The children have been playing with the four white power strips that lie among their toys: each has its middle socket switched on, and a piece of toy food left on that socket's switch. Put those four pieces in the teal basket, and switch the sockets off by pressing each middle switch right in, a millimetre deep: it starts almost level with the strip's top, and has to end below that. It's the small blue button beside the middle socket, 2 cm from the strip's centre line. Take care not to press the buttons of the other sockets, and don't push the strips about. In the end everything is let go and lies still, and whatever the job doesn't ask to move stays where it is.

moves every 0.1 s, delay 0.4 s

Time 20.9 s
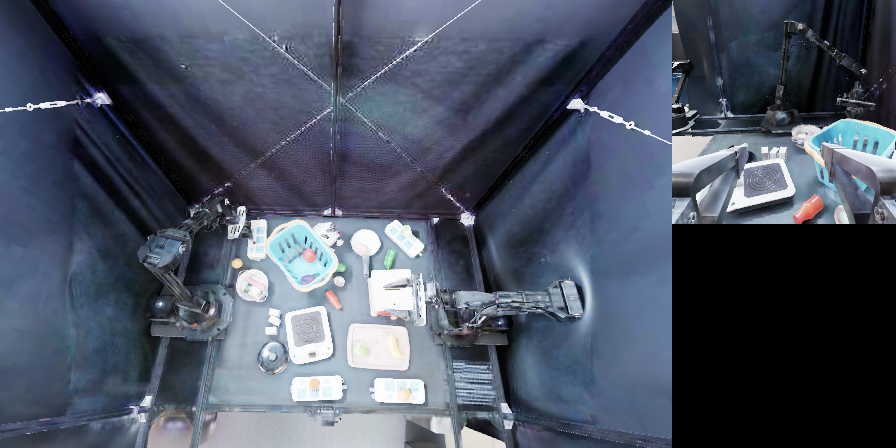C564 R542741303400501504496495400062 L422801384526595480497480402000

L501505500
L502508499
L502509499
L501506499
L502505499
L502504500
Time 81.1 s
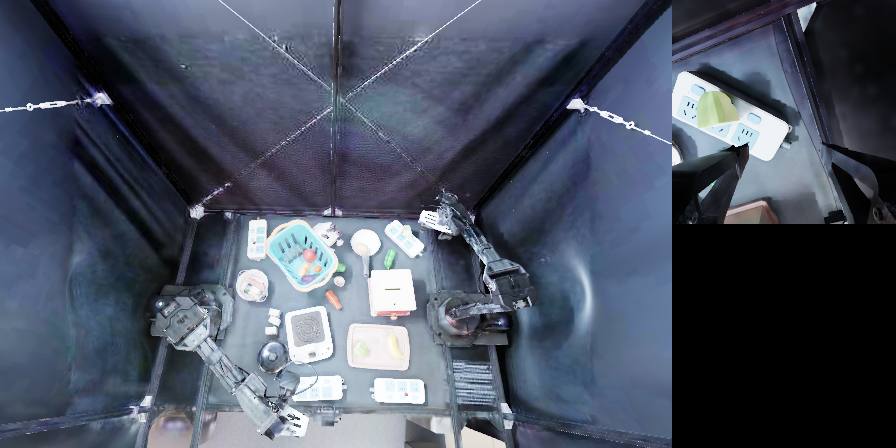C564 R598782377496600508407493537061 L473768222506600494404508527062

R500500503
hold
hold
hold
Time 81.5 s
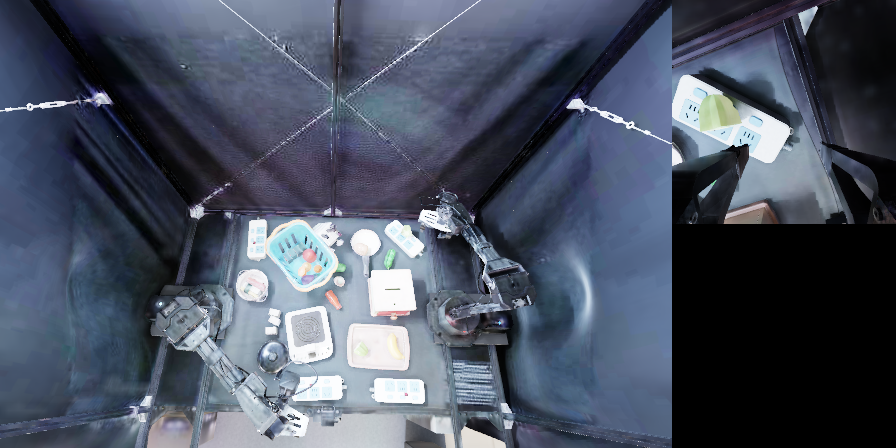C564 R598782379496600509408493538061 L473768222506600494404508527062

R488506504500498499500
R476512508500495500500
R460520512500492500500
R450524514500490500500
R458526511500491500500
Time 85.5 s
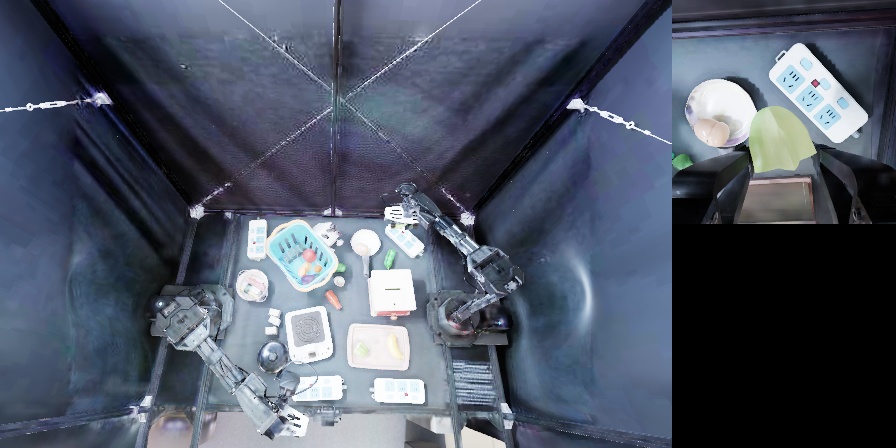C564 R559769376494600507400494501043 L473768222506600494404508527062

R426500470500479500500
R426500470501480500500
R426500470501482500500
R426500470501483500500
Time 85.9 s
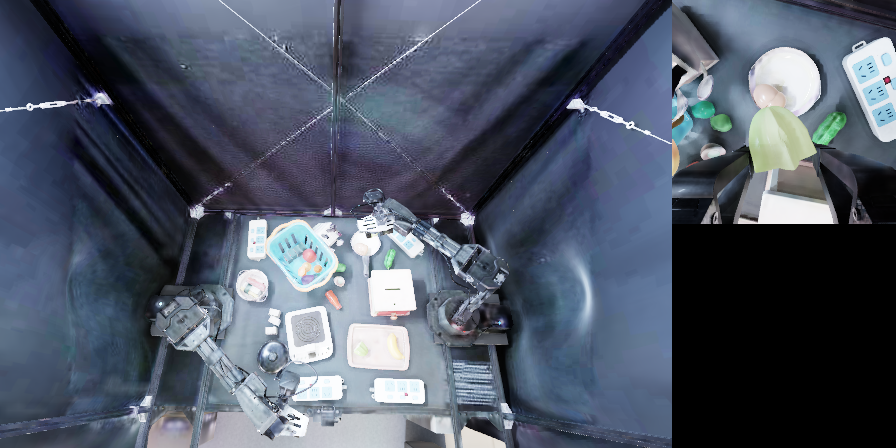C564 R534768366492600505404494474043 L473768222506600494404508527062

R427504470500484500500
R428508469500485500500
R441516474500488500500
R454522478500491501500
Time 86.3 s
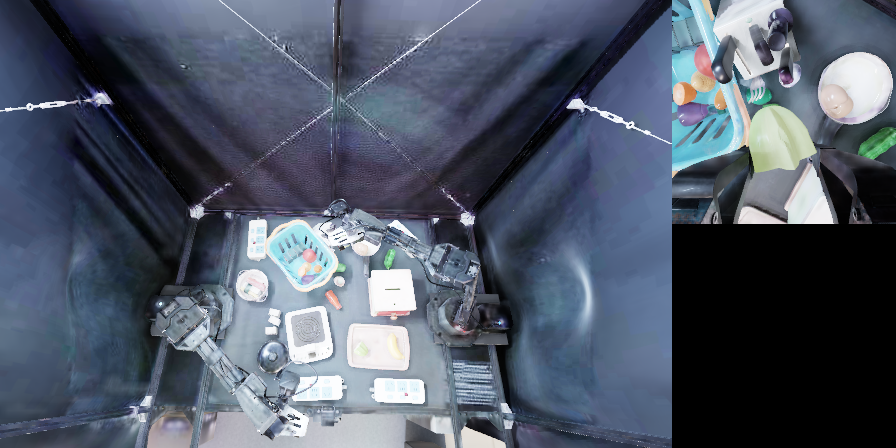C564 R508768356492600503411494454043 L473768222506600494404508527062

R473514488501494501500
R488504495501497501500
R496496500
R497495501
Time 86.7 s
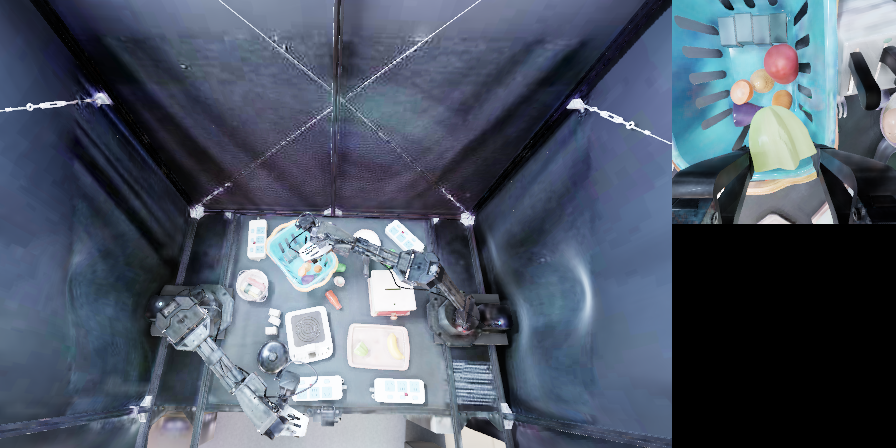C564 R487774347493600502419495442043 L473768222506600494404508527062

R498496500
R498497500
R498497500
R498497500
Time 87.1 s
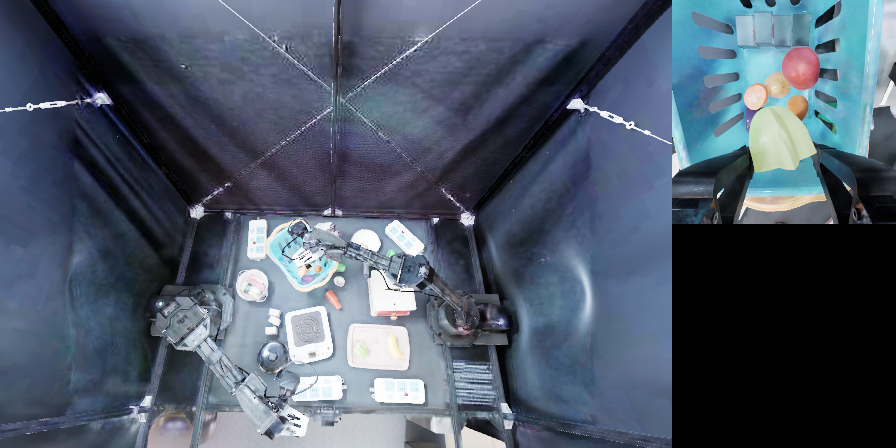C564 R484776346493600502420495441043 L473768222506600494404508527062

hold
hold
hold
hold
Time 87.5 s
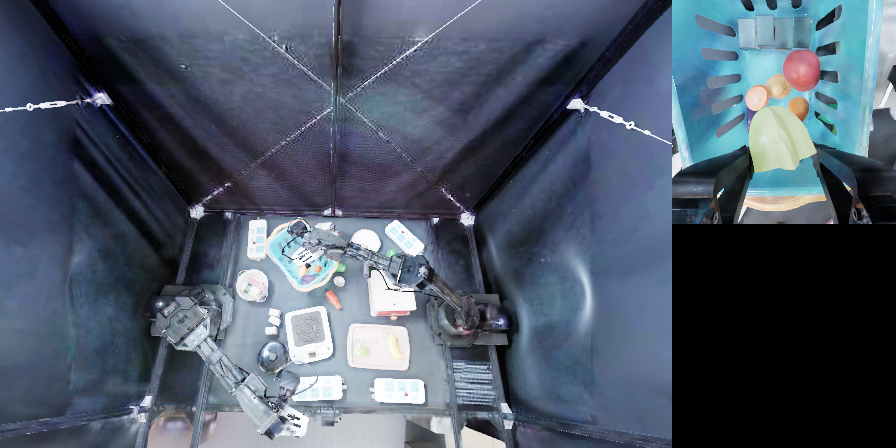C564 R484775346492600502420495440043 L473768222506600494404508527062

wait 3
R494514495499499499500
R488527492499498498500
R489544493499498497500
R493552494499498497500
R498547498
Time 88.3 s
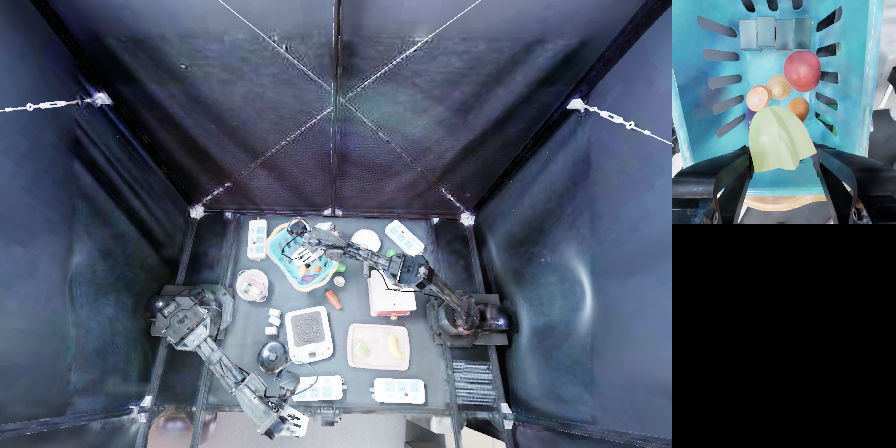C564 R483777346492600502420495440043 L473768222506600494404508527062

R501540500
R502525501
R503515501
R503508500
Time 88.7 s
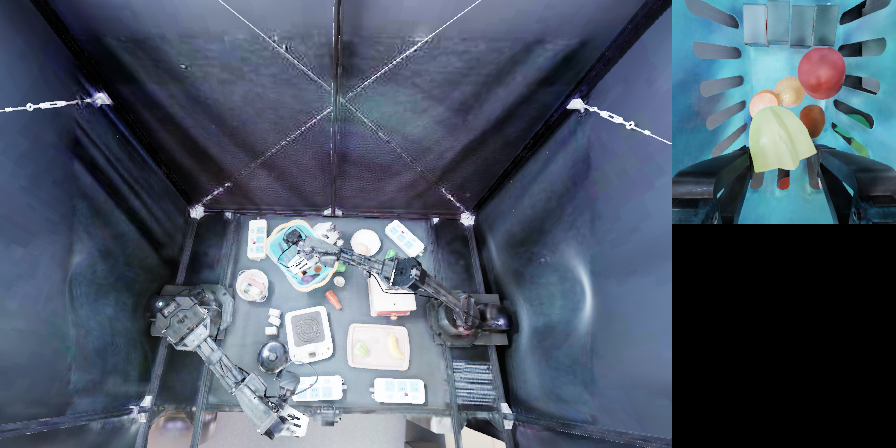C564 R480793344495600501422496438043 L473768222506600494404508527062

R503506499
R503505498
R503504497
R503504498499500499514
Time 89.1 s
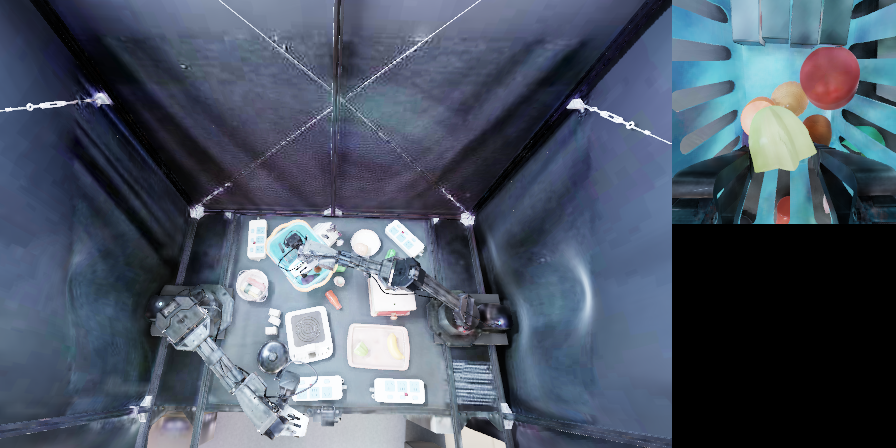C564 R480798345495600502422497438043 L473768222506600494404508527062

R503504497499500499514
R502503499499500500509
R501500500
hold
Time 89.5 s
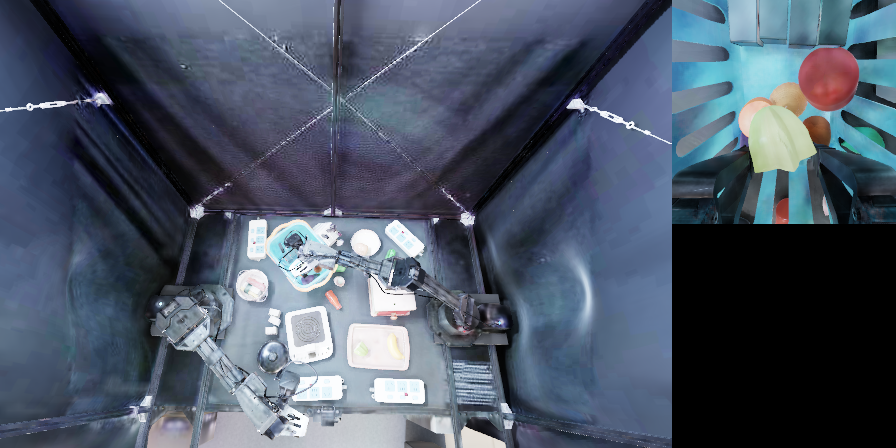C564 R480798344495600501422497438047 L473768222506600494404508527062

hold
hold
hold
hold
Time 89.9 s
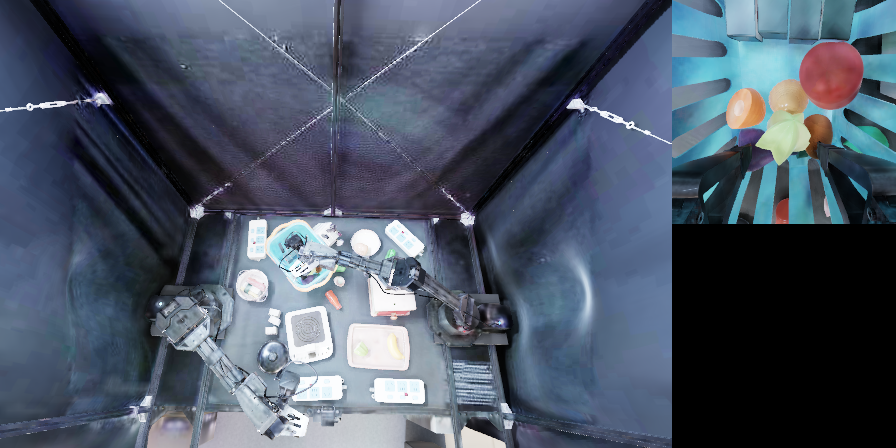C564 R481799344495600501422496438056 L473768222506600494404508527062

hold
hold
hold
hold
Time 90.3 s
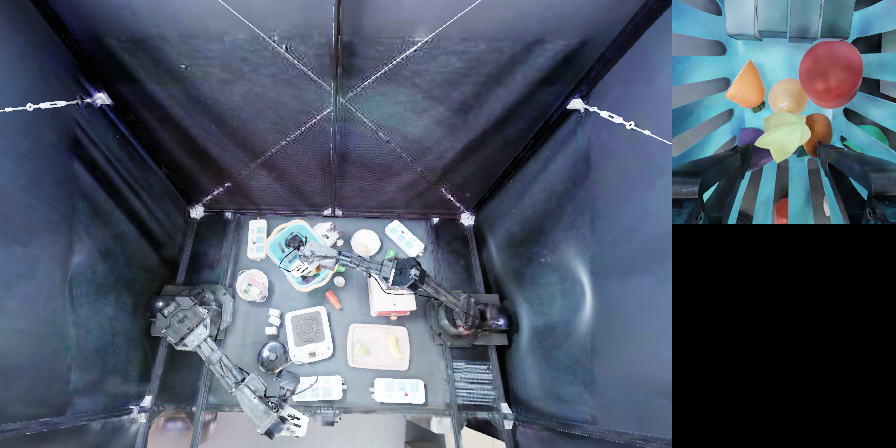C564 R481799344495600501422496438056 L473768222506600494404508527062

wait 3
R499483500
R500465501
R504443504500504502500
R508430507499507505500
R527432516498513505496
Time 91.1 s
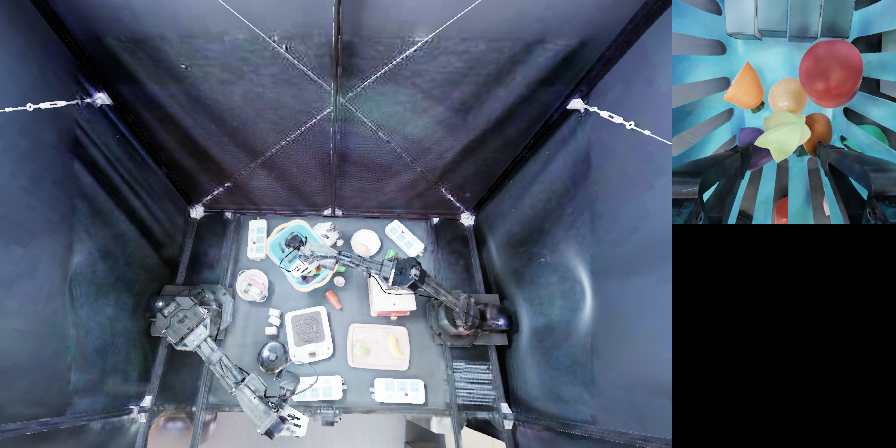C564 R481798344496600500422497438056 L473768222506600494404508527062

R545439527497519504500
R561461536495525503490
R568479538494527504492
R570491537494529505489
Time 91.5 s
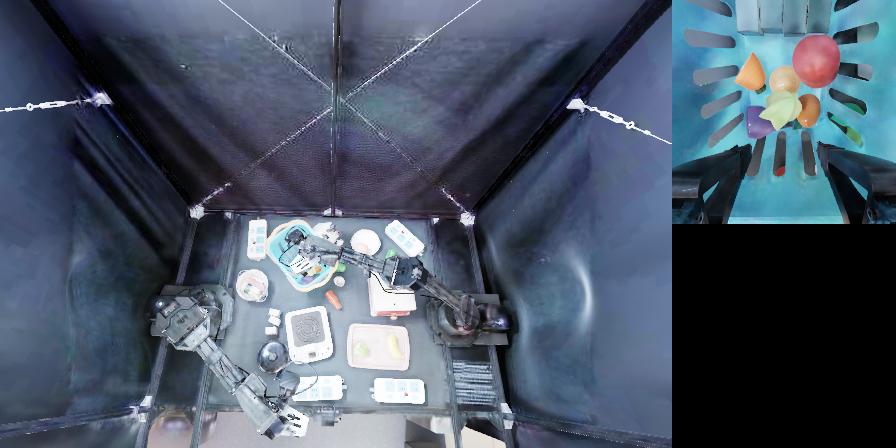C564 R485780344495600498419495442055 L473768222506600494404508527062

R570495535494530505493
R569497533494531504490
R569499532493532504493
R569499533493534504489
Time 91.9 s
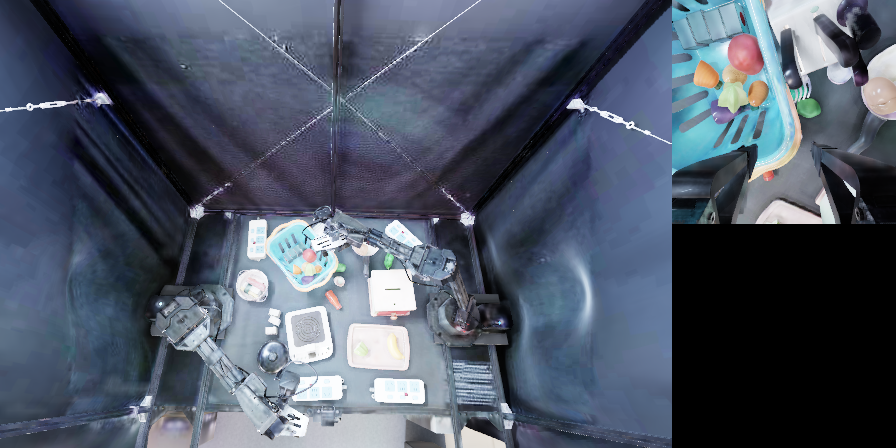C564 R507771356491599493405489470042 L473768222506600494404508527062

R569500534493535505492
R569501534493535505489
R569504534493535505493
R568511533494535504489
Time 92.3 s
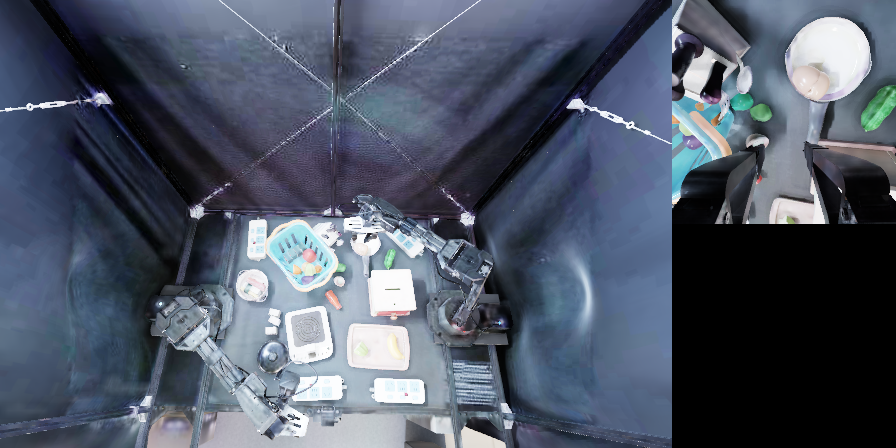C564 R532769367483598491402484508029 L473768222506600494404508527062

R567518533494534504493
R561533530494531504492
R555545527495529504495
R540558520496521502490
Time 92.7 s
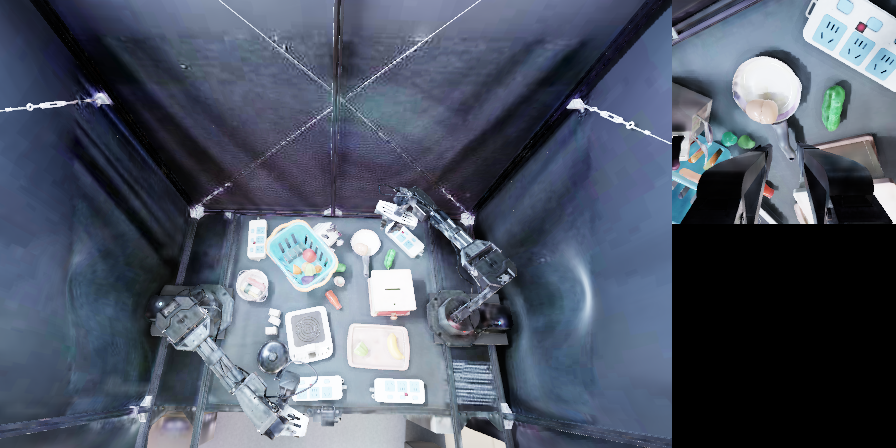C564 R557770378474596492415481549016 L473768222506600494404508527062

R527566514497514501493
R513558507498506501500
R506547503498503500500
R503529502498502500500
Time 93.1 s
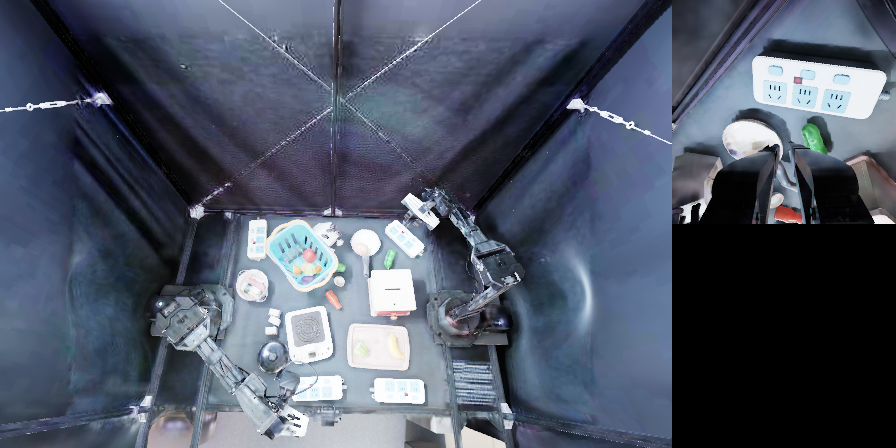C564 R578785388468595499438480576000 L473768222506600494404508527062

R503516501
R503509501
R503508501
R503507501
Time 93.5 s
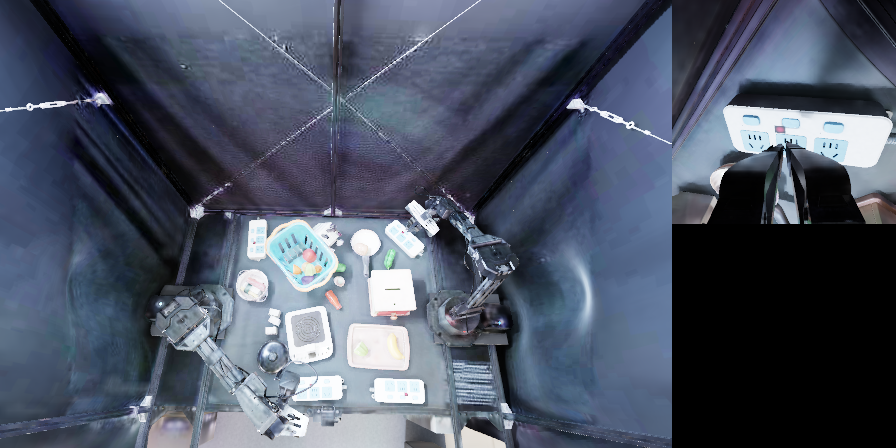C564 R580797389467594499440480578000 L473768222506600494404508527062

R502507501
R502505501
R501502501
hold
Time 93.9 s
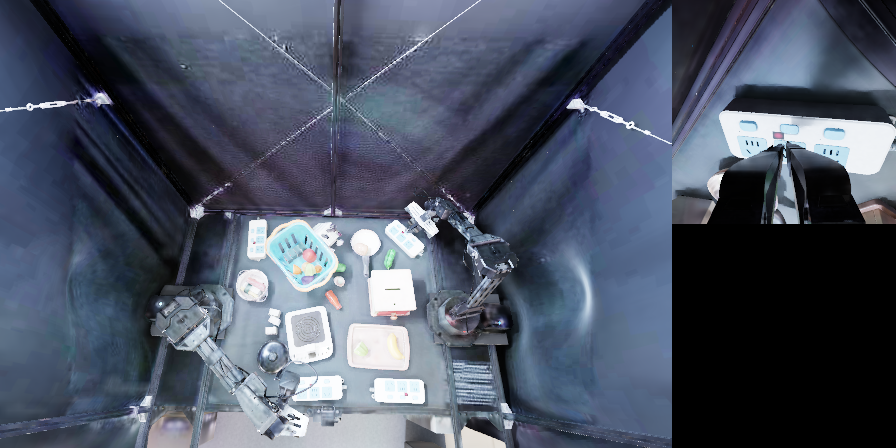C564 R580799389467594499441480578000 L473768222506600494404508527062

hold
hold
hold
hold
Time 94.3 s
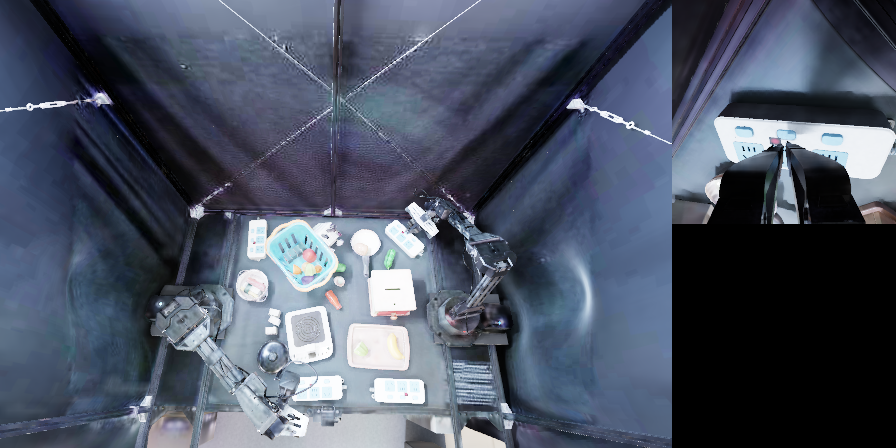C564 R581800389467594498441481579000 L473768222506600494404508527062

R499502503
R497505504
R497505504
R498503503
R498502502
R498503501
R498504500
R499504499
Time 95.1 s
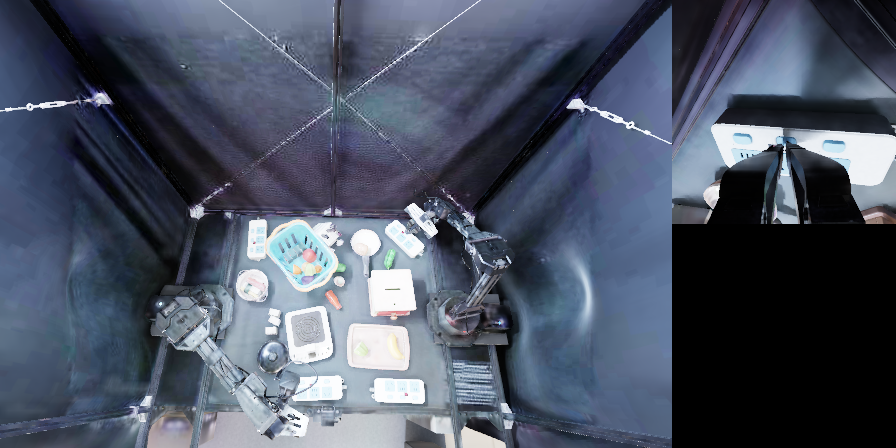C564 R581802389467595498442482579000 L473768222506600494404508527062

R500506497
R501508495
R501508495
R501508495
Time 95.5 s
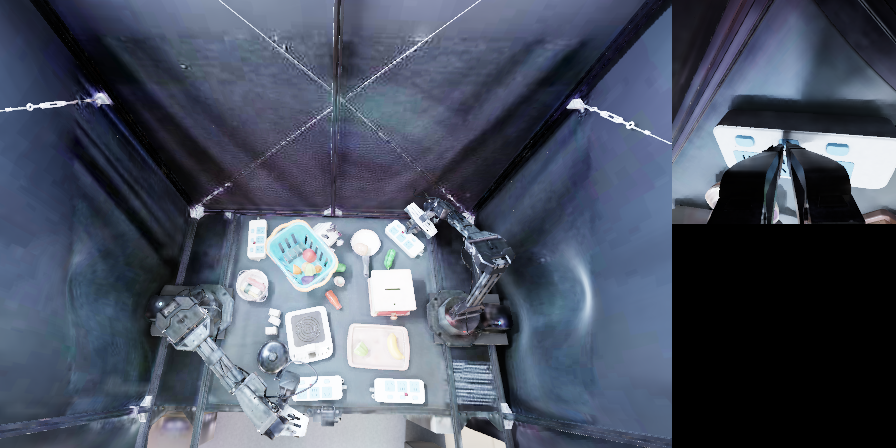C564 R580802390467594499442480579000 L473768222506600494404508527062

R501507495
R502507495
R502507495
R502508495
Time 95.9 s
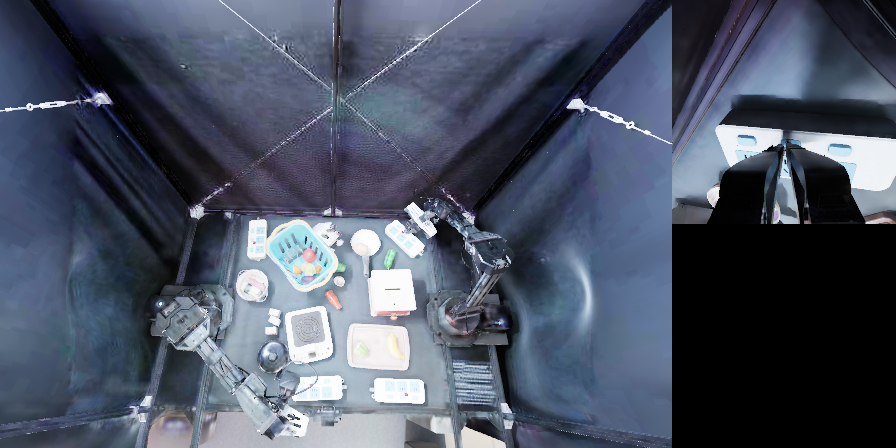C564 R580802390466594500442479579000 L473768222506600494404508527062

R502508495
R502507495
R502508495
R502507495
R502508495
R502507495
R502507495
R502507495
R502508495
R502508495
R502507495
R501491497498500499514
R501476500498500499508
R500456500499499499531
R500441504501500500525
R500441503502500500540
R500447502502500500530
R500466501502500500517
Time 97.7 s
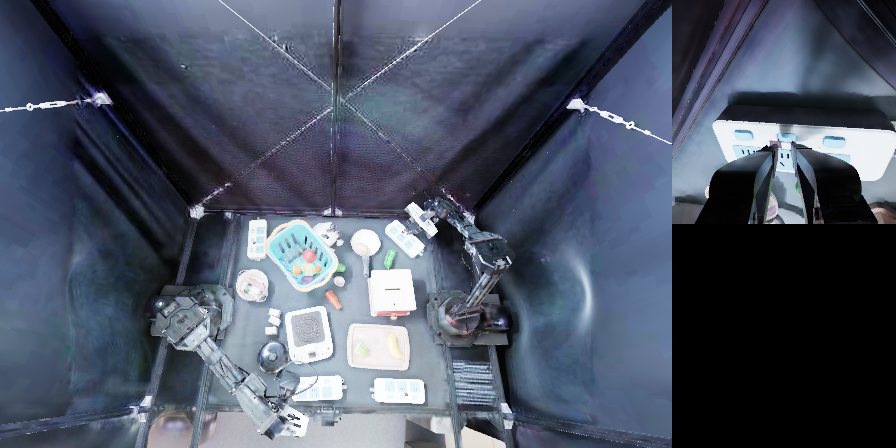C564 R580797389467594496441483579018 L473768222506600494404508527062

R500482501
R500491502
R500493502
R500493502
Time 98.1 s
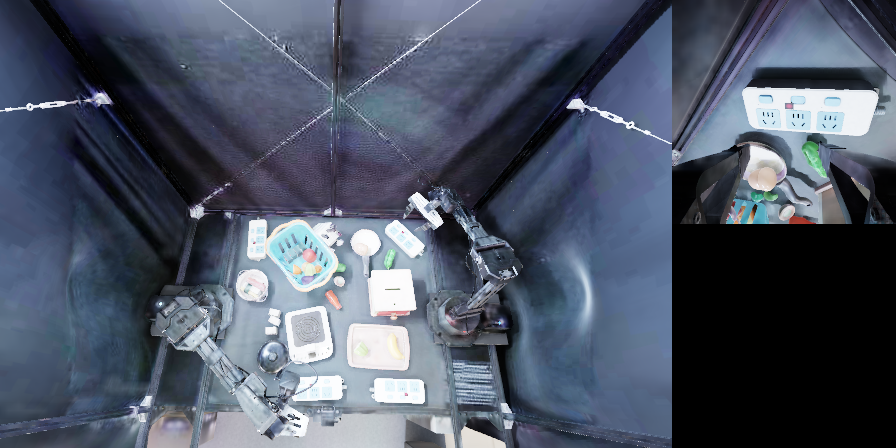C564 R580781390467594497441482579061 L473768222506600494404508527062

R500494502
R500495502
R500495502
R501496502
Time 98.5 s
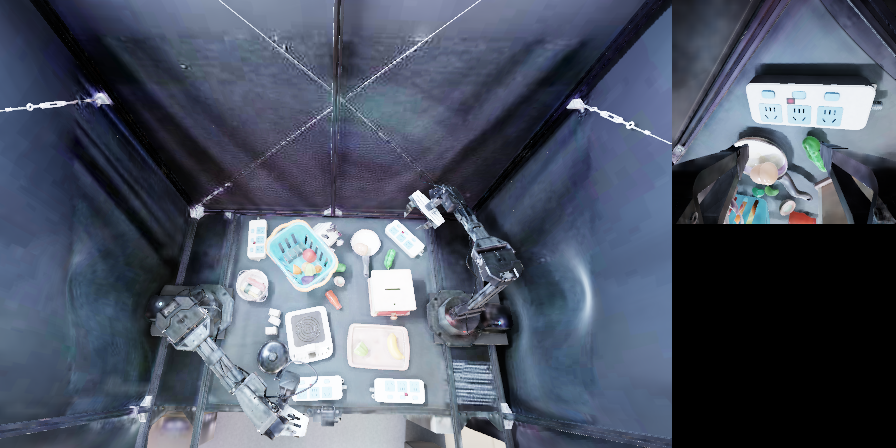C564 R580780390467594497441482579061 L473768222506600494404508527062

R501498502
R502499502
R502498502
R502498502
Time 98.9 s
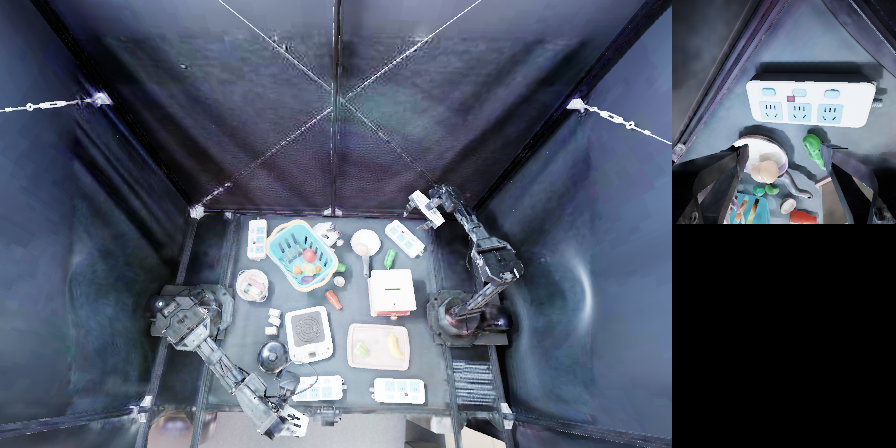C564 R580779390467594497441482579061 L473768222506600494404508527062

R502498502
R502499502
R501499502
R501499502
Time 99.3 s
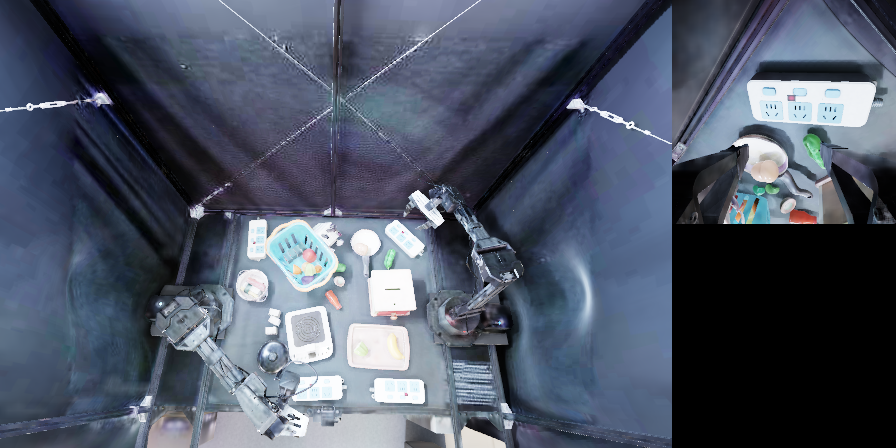C564 R580779390467594497441482579061 L473768222506600494404508527062

R501499502
R501499502
hold
R501499502
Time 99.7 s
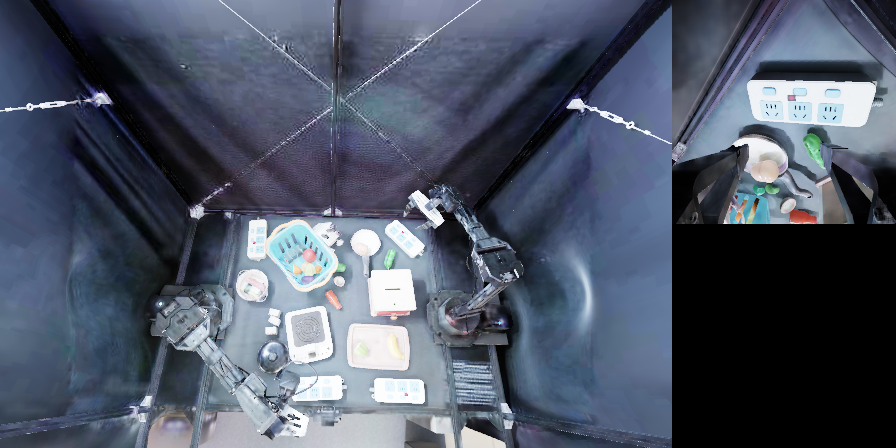C564 R580779390467594497441482579061 L473768222506600494404508527062

R501499502
R501499502
R502499502
R502499502
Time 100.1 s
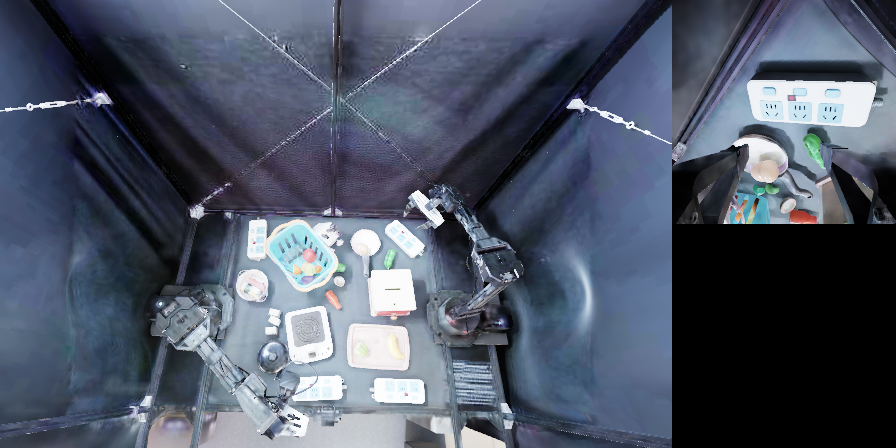C564 R580779390467594497441482579061 L473768222506600494404508527062

R502499502
R501499502
R501499502
R501499502
R501499502
R501499502
R502499502
R502499502
done
